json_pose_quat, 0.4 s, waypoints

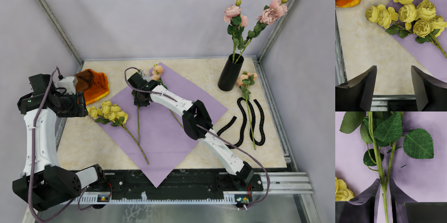R 406 165 26, 43 33 -84, 3 -94 -35, 12. L 264 380 198, 56 0 -83, 0 -100 1, 56. Camera -112 -20 851, 49 3 -87, 0 -100 -3
{"right": {"position": [0.406, 0.165, 0.026], "rotation": [0.178, -0.959, 0.022, -0.218], "gripper": 0.012}, "left": {"position": [0.264, 0.380, 0.198], "rotation": [0.002, 0.956, 0.002, 0.292], "gripper": 0.056}}

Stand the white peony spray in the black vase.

{"right": {"position": [0.391, 0.131, 0.103], "rotation": [0.180, -0.955, 0.021, -0.235], "gripper": 0.000}, "left": {"rotation": [0.002, 0.957, 0.002, 0.291], "gripper": 0.055}}
